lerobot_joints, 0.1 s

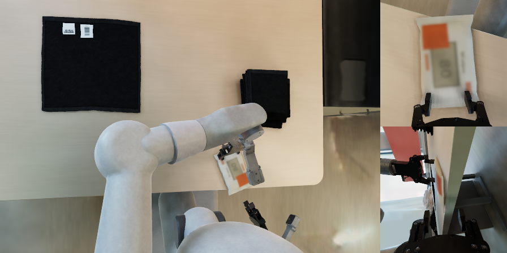R joints -66 10 6 -80 74 14 72, 39 -206 125, 89 44 -14, -13 -6 -99, 47. L joints -67 -5 105 -67 -8 -3 -68, 231 -132 129, -39 -14 -91, -33 94 0, 55. Camera 308 190 1017, 2 -20 -98, -1 -98 20
{"right_j1.pos": -66.3, "right_j2.pos": 10.4, "right_j3.pos": 5.9, "right_j4.pos": -79.8, "right_j5.pos": 73.7, "right_j6.pos": 14.2, "right_j7.pos": 72.4, "right_grip.pos": 67, "left_j1.pos": -66.7, "left_j2.pos": -5.0, "left_j3.pos": 105.5, "left_j4.pos": -67.3, "left_j5.pos": -8.3, "left_j6.pos": -3.0, "left_j7.pos": -67.9, "left_grip.pos": 78}

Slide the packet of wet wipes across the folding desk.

{"right_j1.pos": -66.3, "right_j2.pos": 11.8, "right_j3.pos": 4.6, "right_j4.pos": -79.6, "right_j5.pos": 74.7, "right_j6.pos": 13.4, "right_j7.pos": 72.1, "right_grip.pos": 65, "left_j1.pos": -66.1, "left_j2.pos": -5.7, "left_j3.pos": 106.6, "left_j4.pos": -71.6, "left_j5.pos": -7.6, "left_j6.pos": 1.7, "left_j7.pos": -66.6, "left_grip.pos": 76}
